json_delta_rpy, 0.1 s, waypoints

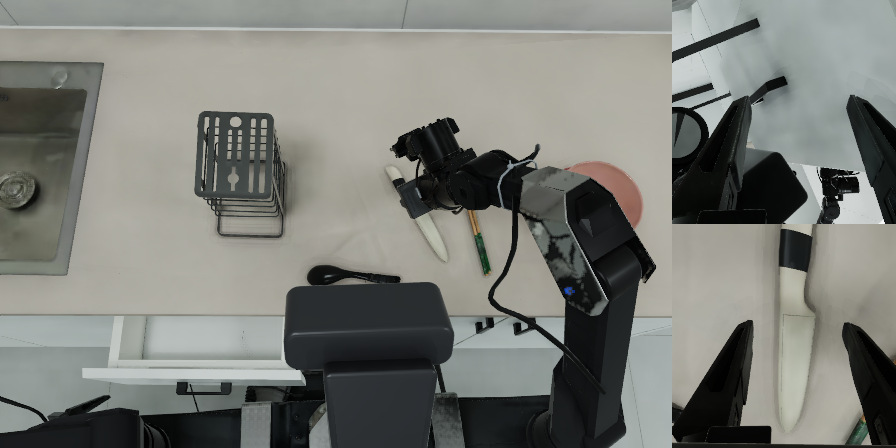R 381 -133 63, 32 15 -94, 44 -90 0, 49. L 36 428 -96, 53 -61 -59, 85 36 39, 56. Camera 28 32 939, 33 -2 -94, -3 -100 1

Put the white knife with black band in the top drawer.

{"right": {"position": {"x": 1.0, "y": 4.2, "z": -3.4}, "rotation": {"roll": -0.1, "pitch": -0.1, "yaw": 0.1}, "grip": 0.47}, "left": {"position": {"x": -0.5, "y": -0.4, "z": 0.3}, "rotation": {"roll": 0.1, "pitch": 0.4, "yaw": -0.2}}}
